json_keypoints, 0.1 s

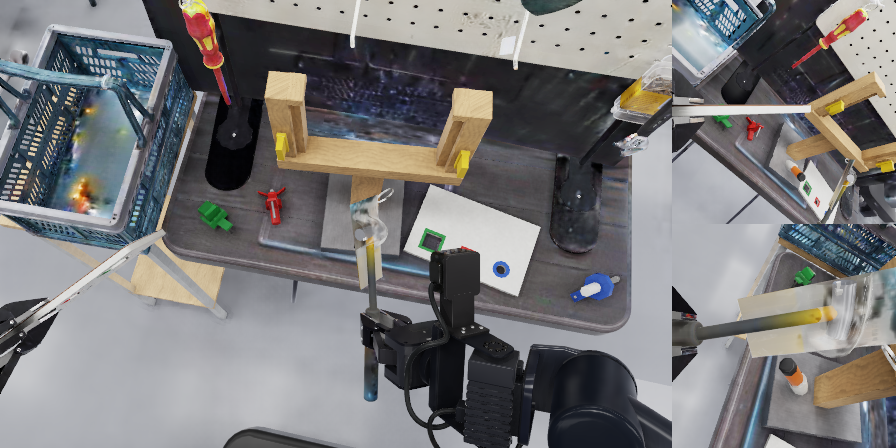R 351 19 149, 35 55 -76, 41 -82 -40, 19. L 265 368 286, 77 -36 -52, -58 -72 -37, 8. Camera 231 46 857, 32 7 -94, 21 -98 0
{"right": {"points": [309.6, -46.9, 240.0, 343.4, 34.8, 156.6, 359.2, 2.8, 140.8]}, "left": {"points": [172.3, 410.6, 348.6, 257.0, 357.4, 280.8, 273.4, 377.7, 291.2]}}

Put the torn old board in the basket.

{"right": {"points": [309.4, -39.7, 246.7, 346.0, 37.8, 161.6, 355.7, 15.2, 149.6]}, "left": {"points": [172.2, 411.7, 348.9, 259.3, 361.9, 282.4, 271.0, 376.3, 289.8]}}
